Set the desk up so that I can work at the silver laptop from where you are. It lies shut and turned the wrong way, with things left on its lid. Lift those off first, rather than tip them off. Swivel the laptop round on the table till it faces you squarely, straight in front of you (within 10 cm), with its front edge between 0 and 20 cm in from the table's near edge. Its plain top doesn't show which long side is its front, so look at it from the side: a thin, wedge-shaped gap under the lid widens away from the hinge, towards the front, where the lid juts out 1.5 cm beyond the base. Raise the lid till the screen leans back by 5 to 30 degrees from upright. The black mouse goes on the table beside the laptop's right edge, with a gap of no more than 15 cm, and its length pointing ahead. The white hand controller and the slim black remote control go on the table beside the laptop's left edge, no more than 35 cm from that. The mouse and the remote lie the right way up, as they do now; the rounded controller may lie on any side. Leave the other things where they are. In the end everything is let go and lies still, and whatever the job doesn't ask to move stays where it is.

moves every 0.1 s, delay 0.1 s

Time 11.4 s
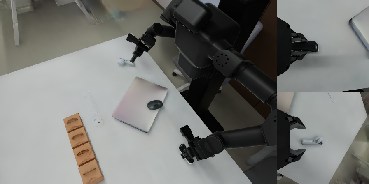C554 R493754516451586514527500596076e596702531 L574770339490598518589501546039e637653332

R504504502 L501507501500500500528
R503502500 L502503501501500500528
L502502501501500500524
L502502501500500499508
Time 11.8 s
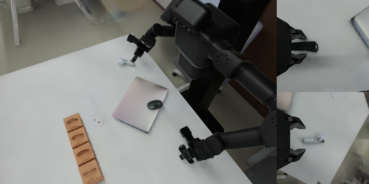C554 R494755517452586515529500596076e597700533 L574772339489598518589501546064e636654332

L502501501
L501501502
hold
hold
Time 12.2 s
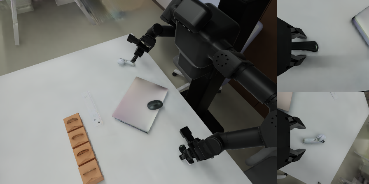C554 R494755516452587514529500596076e596700534 L574772339490598518589501546065e637653332

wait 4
R497506503 L500485499
R493512505 L500470498
R485523509500502500500e484501517 L494459482
R479532511e478502521 L490457468
R482534510500500499487 L489466467
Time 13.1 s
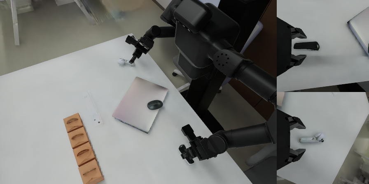C554 R489763520452586516531500595076e592701537 L574759334491598519589499546065e639647333

R485529507500500499487 L491477473
R488519504500501500483e484500514 L495489487
R492512502500500501489e486495518 L496495493
R498506501500499500460 L498498499
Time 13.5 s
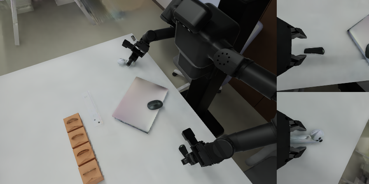C554 R484771522452586516531500595057e586702542 L572753328491598518589500546065e640645334

R501503500500500499460 L498498499
R500500500500500500460 L498498499
R499500500500500500466 L498498499
R499500499500500500466 L499499499
